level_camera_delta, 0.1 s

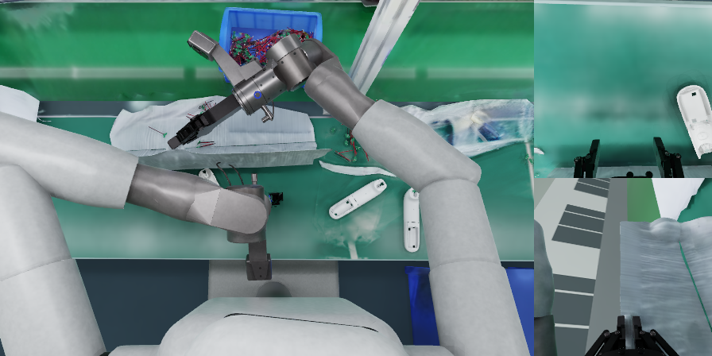R -172 620 199, -83 12 -55, -1 97 23, 9. L -23 799 130, 1 97 25, -100 3 -5, 63. Camera 854, -1 98 21, 100 1 0

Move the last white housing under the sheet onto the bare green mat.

R500500500500500500491 L470499504501488502501
